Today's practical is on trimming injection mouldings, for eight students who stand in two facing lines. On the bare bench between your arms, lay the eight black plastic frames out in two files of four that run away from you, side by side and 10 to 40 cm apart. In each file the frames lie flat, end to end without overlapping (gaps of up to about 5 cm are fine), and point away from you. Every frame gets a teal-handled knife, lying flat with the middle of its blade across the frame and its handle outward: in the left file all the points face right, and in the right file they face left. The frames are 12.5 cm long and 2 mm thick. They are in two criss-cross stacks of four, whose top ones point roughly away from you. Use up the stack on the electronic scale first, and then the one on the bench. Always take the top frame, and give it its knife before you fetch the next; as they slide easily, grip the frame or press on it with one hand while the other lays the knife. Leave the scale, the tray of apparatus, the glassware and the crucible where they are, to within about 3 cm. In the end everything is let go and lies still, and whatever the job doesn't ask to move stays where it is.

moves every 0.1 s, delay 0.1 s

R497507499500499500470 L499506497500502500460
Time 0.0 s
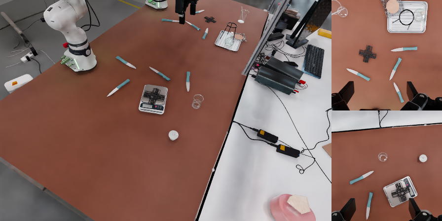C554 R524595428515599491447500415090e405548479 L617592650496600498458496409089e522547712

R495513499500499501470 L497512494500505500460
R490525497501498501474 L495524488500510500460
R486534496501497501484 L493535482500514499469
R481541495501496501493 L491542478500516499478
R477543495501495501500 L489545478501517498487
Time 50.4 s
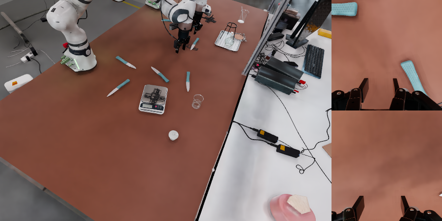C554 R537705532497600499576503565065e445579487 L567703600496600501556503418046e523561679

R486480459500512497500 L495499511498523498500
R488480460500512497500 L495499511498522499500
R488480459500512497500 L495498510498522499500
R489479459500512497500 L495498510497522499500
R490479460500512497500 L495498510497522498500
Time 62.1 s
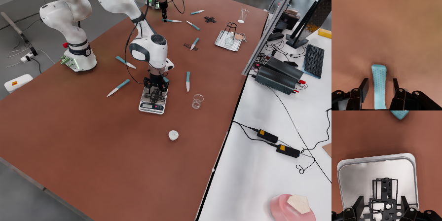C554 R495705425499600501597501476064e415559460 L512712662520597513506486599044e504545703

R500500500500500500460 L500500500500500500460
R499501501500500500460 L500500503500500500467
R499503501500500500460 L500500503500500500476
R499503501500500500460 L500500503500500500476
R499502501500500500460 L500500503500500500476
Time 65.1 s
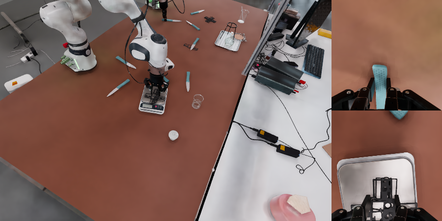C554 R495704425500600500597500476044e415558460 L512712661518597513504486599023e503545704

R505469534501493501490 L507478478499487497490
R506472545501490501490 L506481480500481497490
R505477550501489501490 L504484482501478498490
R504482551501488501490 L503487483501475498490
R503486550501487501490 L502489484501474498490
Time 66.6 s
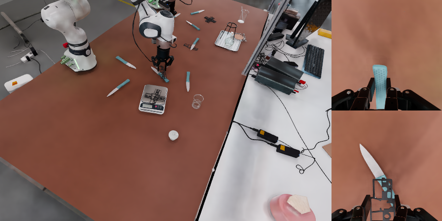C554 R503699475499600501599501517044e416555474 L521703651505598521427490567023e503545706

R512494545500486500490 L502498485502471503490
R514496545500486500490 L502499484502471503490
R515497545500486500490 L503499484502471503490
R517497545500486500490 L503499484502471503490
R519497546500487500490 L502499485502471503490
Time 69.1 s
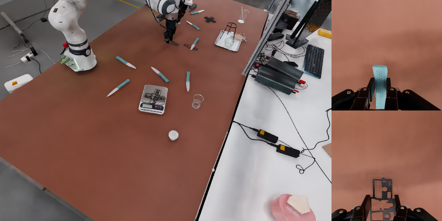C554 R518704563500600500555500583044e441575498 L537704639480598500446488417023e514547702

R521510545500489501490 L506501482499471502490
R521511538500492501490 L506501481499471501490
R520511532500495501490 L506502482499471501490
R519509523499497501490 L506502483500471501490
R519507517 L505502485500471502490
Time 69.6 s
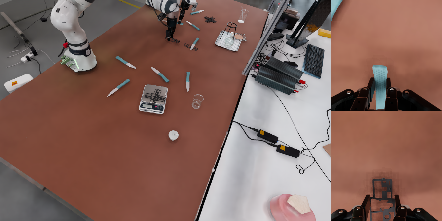C554 R521709579500600500547500588044e446584505 L541704635482598492477488403023e515547702

R517504512 L505502485499471502490
R516501509 L505501485499471501490
R515499506 L505501485499471501490
R514498504 L504501484500471501490
R513496501 L503501483499471501490
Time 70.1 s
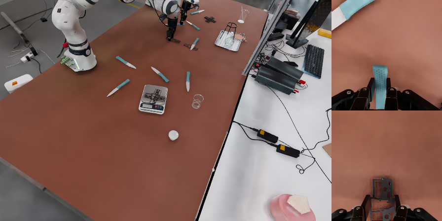C554 R522713584500600500546500589044e448590509 L545704633486598486512488401023e516548701

R512495500 L503502483499471501490
R511495498 L502502483499472501490
R510494498 L502502484500473502490
R510494497 L500502485500479502490
R510494497 L500502485499479501490
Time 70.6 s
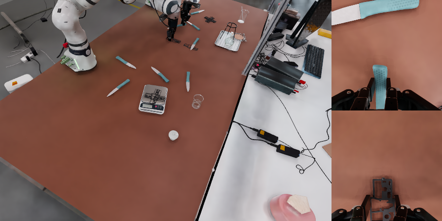C554 R523713585500600500546500589044e448591509 L549704630491598482543488411023e516548700

R509495498 L501502484499478501490
R506497500 L500502485499481501490
R502499501 L497502487499487501490
L496501489499493501490
L495501490499496501490
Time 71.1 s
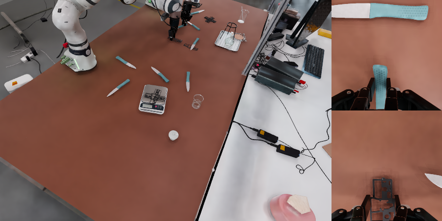C554 R526712584500600499546501589044e448592510 L551704629495598480561487422023e517549698

L495501490500497502490
L494501490500497502490
L495501490
L497501491
L499501494
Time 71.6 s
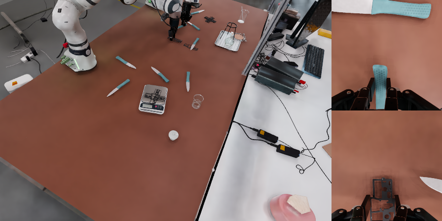C554 R526712584500600499545501589044e448592510 L550704627495598480563487423023e516549698

L501501497
hold
hold
hold
L498499501
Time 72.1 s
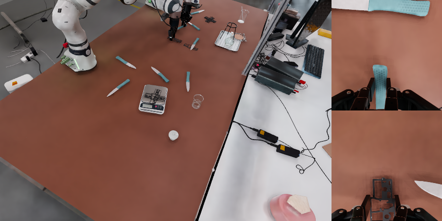C554 R525712585499600499546501589044e448592510 L550705626495598480564488424023e517549697

L498499501
L499499501
L499498501
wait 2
L500498501
L503498499500493499490
L506498497500485499490
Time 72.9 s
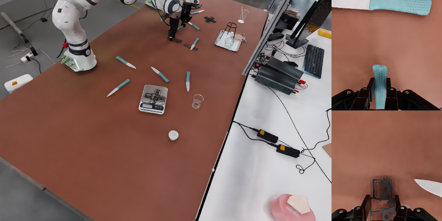C554 R525712585499600499546501589044e448592510 L550705626494598480564488424023e517549697

L509499495500478499490
L511499493500474498490
L512500492500474497490
L512501492500475497490
L510502494500481497490
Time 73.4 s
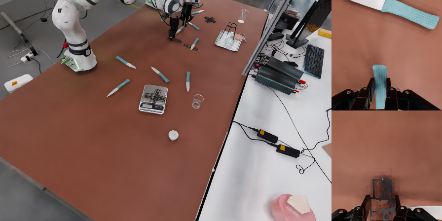C554 R526712585500600499546501589044e448592510 L552704625498598480582490443023e516549696

L510503494499488498490
L511504494499494498490
L510505495499497497490
L510506495500498497490
L510506495500498498490
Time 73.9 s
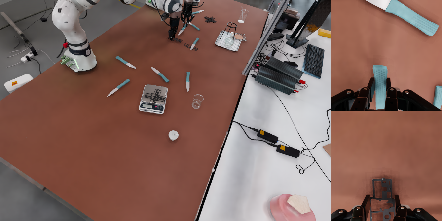C554 R526712585500600499546501589044e448592510 L554703623501598480588489453023e516550695

L508506496
L506506496
L504506498
L504506498
L504506499
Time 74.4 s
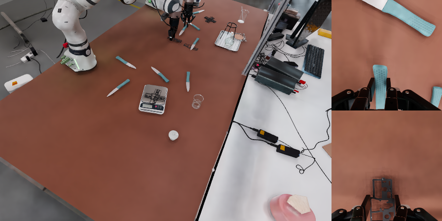C554 R525712584499600499545501589044e448592510 L555704622501598479588489454023e516550694

L504505499
L504505499
L503504499
L502502499
hold
hold
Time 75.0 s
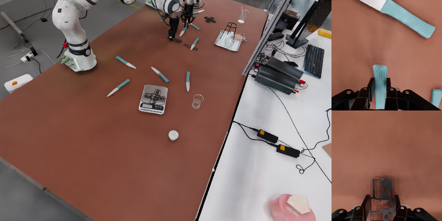C554 R525712584499600499546501589044e448591510 L556705622503598480588488455023e517551693

hold
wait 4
R503504499 L496500495
R505507498 L494500489
R506509497500499501490 L488502478
R507510498 L485504469
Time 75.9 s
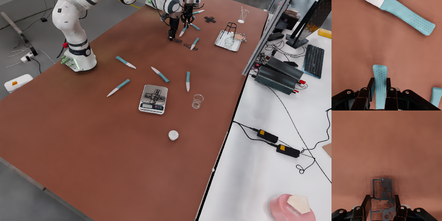C554 R526712583500600499546501589044e448592510 L555705620503598479588487455023e517551692

R506511500 L483508466
R506511502 L485510468
R505510504 L489512473
R506509505 L494510482
R506508505 L497512486
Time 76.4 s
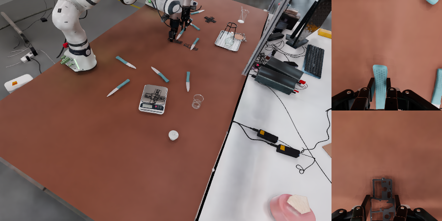C554 R526713582499600498545502589044e449592510 L549706609503598479588487454023e515553687

R506508505 L499512490
R506508505 L499513491
R506507505 L499513492
R506507505 L498512492
R505505505 L498512492
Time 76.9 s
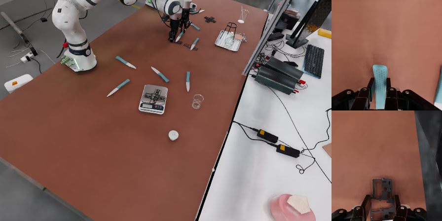C554 R527714582499600499545502589044e449593510 L548708606503598479588488455023e515556683

R503503505 L498512492
R500502504 L498510493
R498502503 L499508496
R497502502 L500506497
R496502501 L501505499
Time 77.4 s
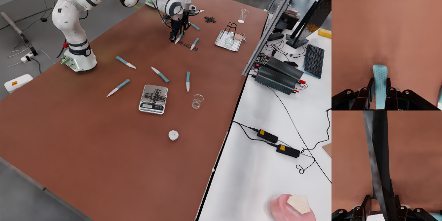C554 R529715583499600500545501589044e450595510 L547711604503598479588488454023e516557680

R496502500 L501504499
R496502500 L501504500
R497502500 L501503500
R497502500 L501503500
R497502499
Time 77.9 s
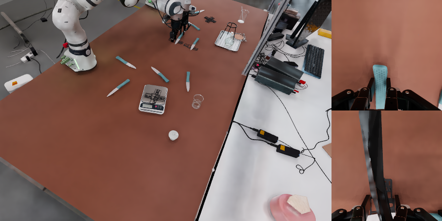C554 R528715583499600500545501589044e450595510 L547712604503598480588488454023e516558680

R497502499
R497502499
R498502499
R498502499
R498502499
R498502499
R498502499
R498502499
R498502499
R498502499
R498502499 L499497500500500500523
R498501499 L498494500500500500523
R498501499 L498494500500500500523
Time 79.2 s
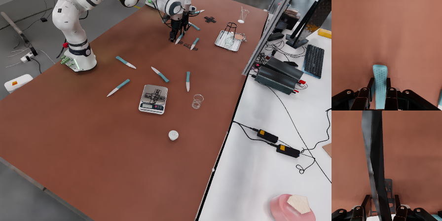C554 R528715583499600499545501589044e450595510 L547712604503598480588488455027e516558679

R498501499 L498494500500500500515
R498501499 L498495500500500500506
R498501499 L498495500
R499501499 L498495500
R499501499 L498495500
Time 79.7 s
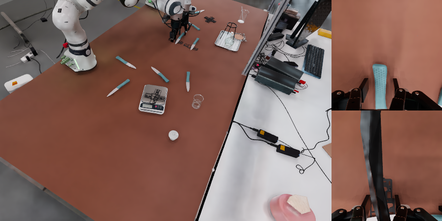C554 R528715583499600499545501589044e450595510 L547712603503598479588488455045e516558679

R499501499 L498496501
R499501499 L498498502
R499501499 L498499503
R499501499 L498500504
R499501499 L499501504
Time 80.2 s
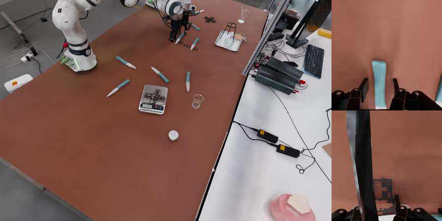C554 R528715584499600499545501589044e450595510 L547710603504598479588487455045e515557680

R499501499 L499501503
R499501499 L500500502
R499501499 L500500501
R499501499
R499501499
R499501499
R499498499500500500522 L500496500
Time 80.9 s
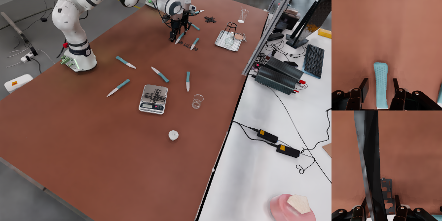C554 R528715584499600499545501589044e450595510 L547711603503598480588488455045e515557680

R499494499500500500522 L500493500
R499485497500500500522 L501484503
R500474496500500499515 L502477506
R500465483500507499505 L503476513500507500500
R500457471500514498500 L504478519501515500500
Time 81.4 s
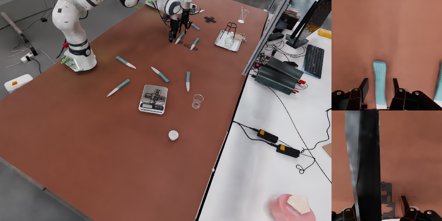C554 R526714585497600499544502590066e449594510 L548707604503598480588488454045e514555683

R497457456500521498500 L506484525501522500500
R493459446499526498500 L509489527501526500500
R489466442499528498500 L510494527501528500500
R487471442499529497500 L509496526501529500500
R486476442499529497500 L507497524501530500500
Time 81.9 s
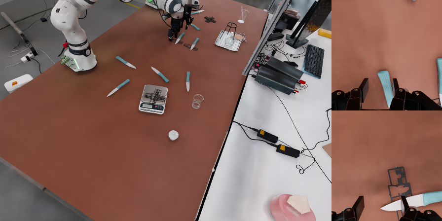C554 R526707573496600500564502577065e447586503 L550702613498598483574490433045e515551691

R486479441499529497500 L506498522500530500500
R486480440499529496500 L506498522500530500500
R487479440498529496500 L506498522500529500500
R487479439498529496500 L507498522500529500500
R488478440498530496500 L507498521500530499500
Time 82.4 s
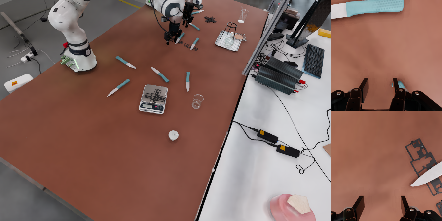C554 R522706556495600501585504553065e442577496 L553702623493599487546492412045e517550696

R488478440498530495500 L508498521500530499500
R488478441498530495500 L508498522500530499500
R487479441498530495500 L509498522500530499500
R487479441498530496500 L509497522499530499500
R487479441498530496500 L509497522499530499500
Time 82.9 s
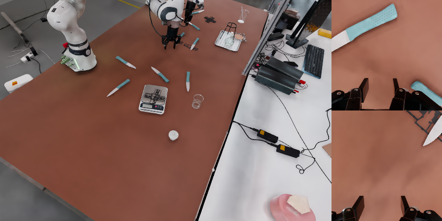C554 R518705538495600501597505522065e437569490 L556703632490599493513494401045e517549699

R488479442498530496500 L510497522499530498500
R488479442498530495500 L510498523499530498500
R488479443498530495500 L510498523499530498500
R488479443498530495500 L510498523499530498500
R487479443498530496500 L511498524499530498500
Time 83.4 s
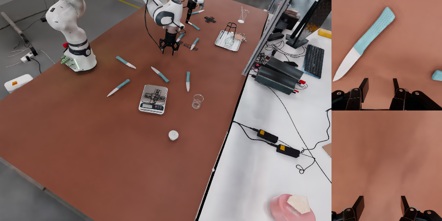C554 R514704520495600501599505489065e431564486 L558703642490599497477495403045e518548702

R487479443498530496500 L512497524499530498500
R488479443498530495500 L512497524499530498500
R488479444498530495500 L512497524499530498500
R487480444498530495500 L512497524499530498500
R487480445498530496500 L512497524499530498500
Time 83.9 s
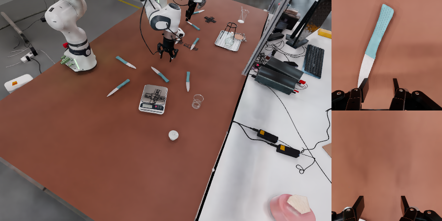C554 R510703503495600502590505457065e426560483 L562703651492600501445496417045e517547705

R487480445498530496500 L512497523499531498500
R487479445498530496500 L512497523498531498500
R488480445498530495500 L512498523498530498500
R488480446498530495500 L513498523497530498500
R487480446497530496500 L514498523497530498500
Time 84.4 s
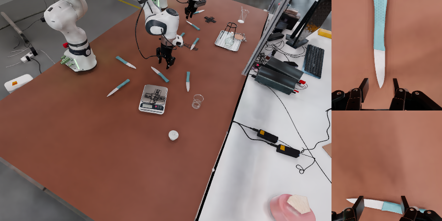C554 R507702485495600502572505430065e422557480 L564703661493600505419497442045e516546709

R487480447497530496500 L515498522496530497500
R487480447498530496500 L515498522496530497500
R487480447498530496500 L515498522496530497500
R487480447498530496500 L515498522496530497500
R487481447497530496500 L516498522496531496500
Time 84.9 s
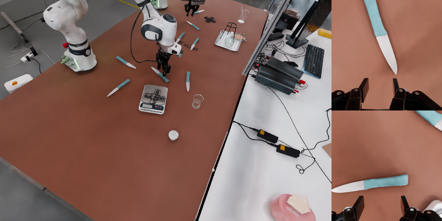C554 R503701467495600503545504411065e419556477 L567703671495600505404497473045e516545712

R487481448498530496500 L516498522495531496500
R487481449498530496500 L515498522495530497500
R487481449498530496500 L515498522496530497500
R488480448497530496500 L515498522496530497500
R489480448497530496500 L516498522496530497500
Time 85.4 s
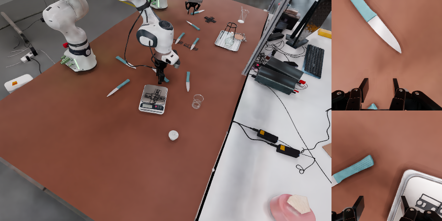C554 R499701450496600503514503401065e417556473 L570703680498600503400497509045e515545715

R490480448498529496500 L516498523496530497500
R491480448498528496500 L516498523496530497500
R493480452498521496500 L516497523495530497500
R494481455498514497500 L516497523495530497500
R495483463499509497500 L517497523495530498500
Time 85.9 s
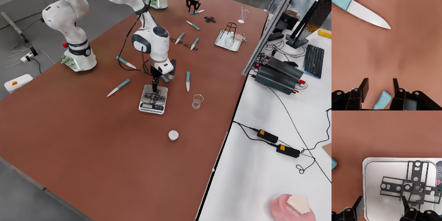C554 R494699433497600502486501401065e416555470 L574704689499600501410498543045e514544718

R496484469499506498500 L517497523495529498500
R497486475500504498500 L517497522496528498500
R498487479500503498500 L515498520496525497500
R499488482 L513498515497520497500
R499489484 L513498512497517497500
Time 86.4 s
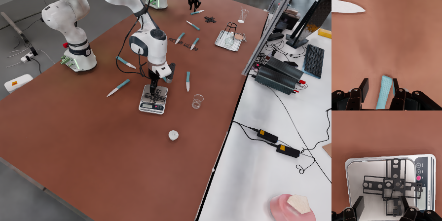C554 R493698425498600501481501402065e415555468 L577704698498600498429500571045e514544721

R499489485 L513497510497514497500
R499489486 L513497509497512498500
R499489486 L513497508497508498500
R499489486 L513497508498505498500
R499488488 L512497507498503498500
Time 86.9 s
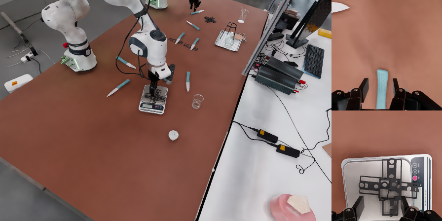C554 R492698423498600501481501402065e415556467 L578704702497600497440501580045e515544722

R500488489 L512497506499503498500
R500488490 L512497505499502498500
R500488490 L512497503499502498500
R500489490 L512497503499501498500
R499489491 L512497503499501498500
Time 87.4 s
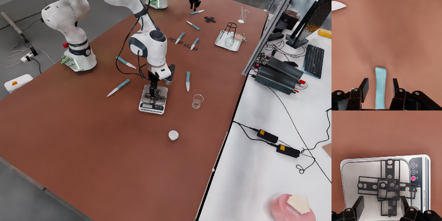C554 R493697422499600501480501402065e415556467 L578704703497600497441501581045e515544723

R498491494 L512497503499501498500
R498493498 L511497503499501498500
R498495501 L511497502
R498496503 L509498501
R498498503 L506499500
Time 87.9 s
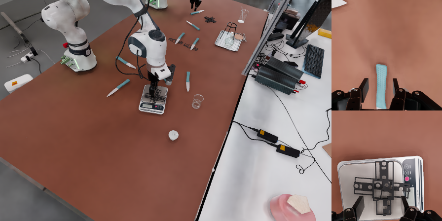C554 R493695419500600501479501402065e414555467 L580703704498600496442502581045e515544723

R498500503 L502500499
R498501503
R498502503
R499501503
hold
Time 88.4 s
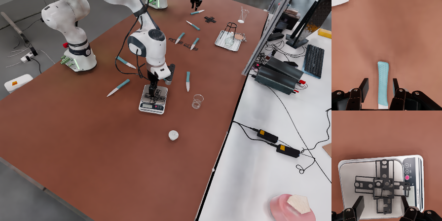C554 R492695420499600502479501402065e414555467 L581703704499600496442503581045e515544723

hold
hold
L499502501
L499502501
L499502501
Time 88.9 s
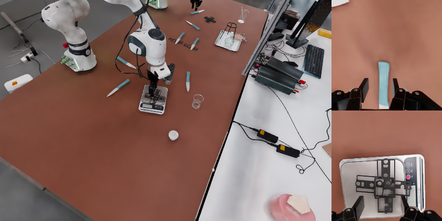C554 R492695420499600502480501402065e413555467 L581703703499600496442503581045e515544723

hold
hold
hold
hold
hold
hold
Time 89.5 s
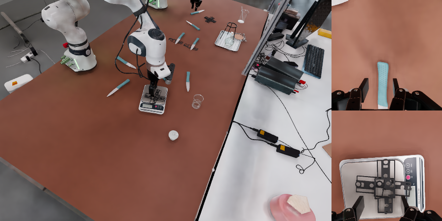C554 R492695420500600501480501402065e414555467 L581703704499600496442503581045e516544722

R509503497 L498509499
R519505495 L496519499
R529509493 L495527498
R535513491 L495530497
R536516490 L496528497501503500500
R527516492 L500520497501503500500
